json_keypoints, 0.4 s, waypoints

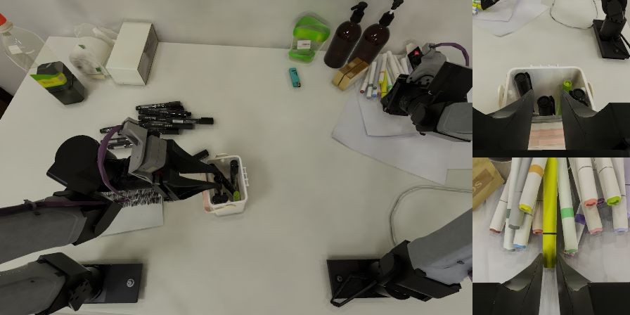R 466 -457 26, 84 -12 -53, -14 -99 0, 14. L 190 42 155, 5 -100 1, -100 -5 6, 28. Camera 53 0 564, 39 -1 -92, -2 -100 1
{"right": {"points": [365.4, -442.5, 89.7, 468.5, -440.3, 26.1, 463.7, -473.5, 26.0]}, "left": {"points": [183.9, 161.4, 153.9, 165.7, 40.5, 156.6, 213.5, 42.7, 153.8]}}

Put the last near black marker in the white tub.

{"right": {"points": [348.8, -442.9, 94.0, 450.7, -446.3, 30.0, 448.0, -466.1, 29.8]}, "left": {"points": [188.2, 157.8, 173.9, 170.0, 36.9, 176.1, 217.1, 39.0, 173.4]}}
